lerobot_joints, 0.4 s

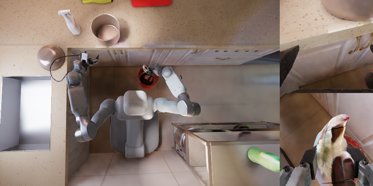R joints -58 -68 28 132 122 -15 -33, 339 -130 598, 27 45 -85, 80 -60 -6, 40. L joints 33 74 -5 -115 -137 26 34, 424 321 840, 79 -24 -57, -29 -96 1, 101. Camera 20 8 1942, 8 -4 -100, -3 -100 4
{"right_j1.pos": -57.8, "right_j2.pos": -68.0, "right_j3.pos": 28.2, "right_j4.pos": 132.4, "right_j5.pos": 121.8, "right_j6.pos": -14.9, "right_j7.pos": -33.0, "right_grip.pos": 39, "left_j1.pos": 33.4, "left_j2.pos": 73.9, "left_j3.pos": -5.1, "left_j4.pos": -115.2, "left_j5.pos": -136.8, "left_j6.pos": 25.9, "left_j7.pos": 34.2, "left_grip.pos": 100}

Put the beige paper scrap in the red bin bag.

{"right_j1.pos": -67.8, "right_j2.pos": -68.0, "right_j3.pos": 28.0, "right_j4.pos": 134.9, "right_j5.pos": 120.4, "right_j6.pos": -10.1, "right_j7.pos": -24.4, "right_grip.pos": 33, "left_j1.pos": 33.4, "left_j2.pos": 73.9, "left_j3.pos": -5.1, "left_j4.pos": -115.2, "left_j5.pos": -136.8, "left_j6.pos": 25.9, "left_j7.pos": 34.2, "left_grip.pos": 100}
